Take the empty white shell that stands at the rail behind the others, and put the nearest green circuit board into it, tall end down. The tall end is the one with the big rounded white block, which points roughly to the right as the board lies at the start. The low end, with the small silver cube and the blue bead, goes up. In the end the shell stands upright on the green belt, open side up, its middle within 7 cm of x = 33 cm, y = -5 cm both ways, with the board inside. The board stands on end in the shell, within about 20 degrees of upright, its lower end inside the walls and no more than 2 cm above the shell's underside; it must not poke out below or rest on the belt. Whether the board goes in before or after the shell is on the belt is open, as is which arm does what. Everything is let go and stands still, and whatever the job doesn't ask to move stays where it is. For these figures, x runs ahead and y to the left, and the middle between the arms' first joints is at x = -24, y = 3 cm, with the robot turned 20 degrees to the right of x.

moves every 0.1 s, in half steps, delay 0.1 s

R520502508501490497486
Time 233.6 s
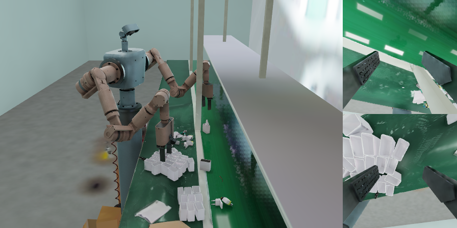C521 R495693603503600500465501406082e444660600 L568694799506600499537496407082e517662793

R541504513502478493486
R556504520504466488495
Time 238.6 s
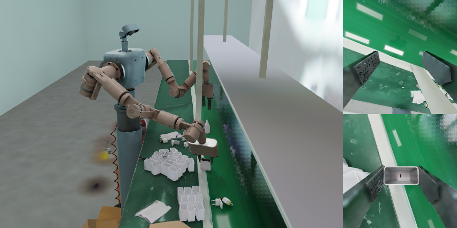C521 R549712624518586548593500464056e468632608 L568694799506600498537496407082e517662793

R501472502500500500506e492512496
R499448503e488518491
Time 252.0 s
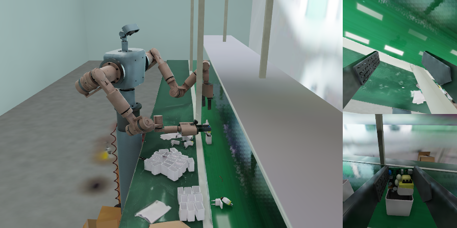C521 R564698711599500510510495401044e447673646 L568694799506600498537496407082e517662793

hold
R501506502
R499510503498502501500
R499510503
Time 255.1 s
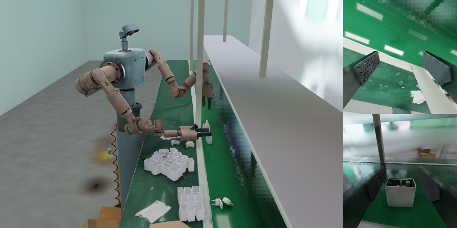C521 R564705711600499509509501400058e445674652 L568694799506600498537496407082e517662793

hold
R482478498
R463456497
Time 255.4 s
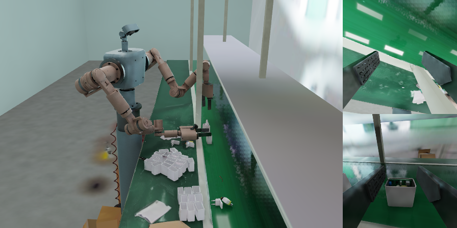C521 R564704711600499510510500400058e445675651 L568694799506600498537496407082e517662793

R443454491
R430460489
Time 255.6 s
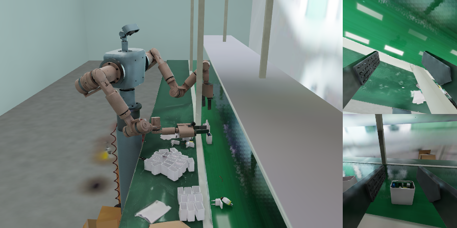C521 R559699712599499510510500401058e442676646 L568694799506600498537496407082e517662793

R437472491
R450480491
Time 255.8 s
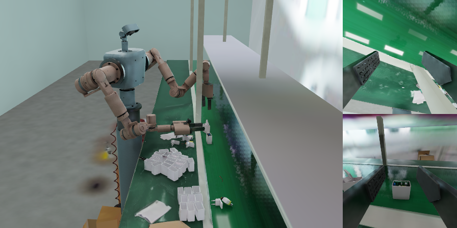C521 R552695711599499510510500401058e439678641 L568694799506600498537496407082e517662793

R475490494
R493500498
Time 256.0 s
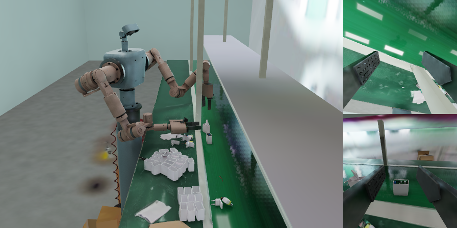C521 R547693710599499510510501401058e437679639 L568694799506600498537496407082e517662793

hold
hold
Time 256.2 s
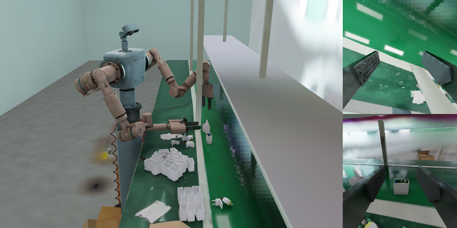C521 R547693710599499510510501401058e437679638 L568694799506600498537496407082e517662793

hold
hold
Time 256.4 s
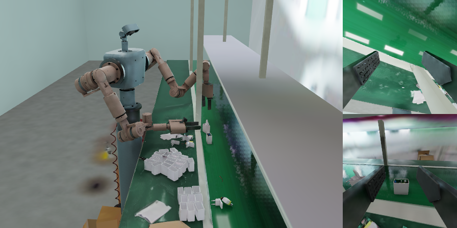C521 R547693710599499510510501401058e437679638 L568694799506600498537496407082e517662793

hold
hold
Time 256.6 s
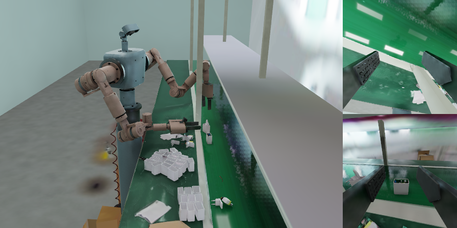C521 R547693710599499510510501401058e437679638 L568694799506600498537496407082e517662793

hold
hold
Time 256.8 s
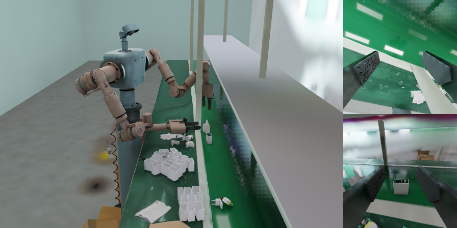C521 R547693710599499510510501401058e437679638 L568694799506600498537496407082e517662793

hold
hold
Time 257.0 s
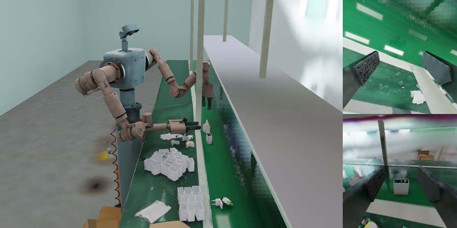C521 R547693710599499510510501401058e437679638 L568694799506600498537496407082e517662793

hold
hold
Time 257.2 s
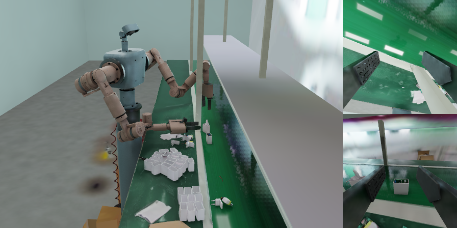C521 R547693710599499510510501401058e437679638 L568694799506600498537496407082e517662793

done
